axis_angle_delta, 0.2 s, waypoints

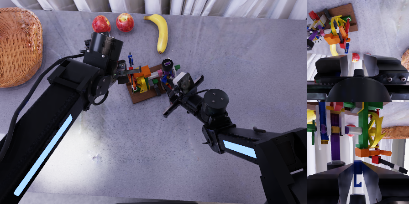R 439 -52 151, 71 67 -22, -69 73 0, 14. L 445 103 222, 53 0 -85, -8 100 -6, 26. Camera 156 -5 766, 34 -1 -94, -3 -100 0

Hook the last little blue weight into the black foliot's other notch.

right position: 0.0 0.0 0.0; gripper: 0.0
left position: 1.2 -3.7 -2.4; rotation: 0.79 0.61 0.03 3.3; gripper: 2.7
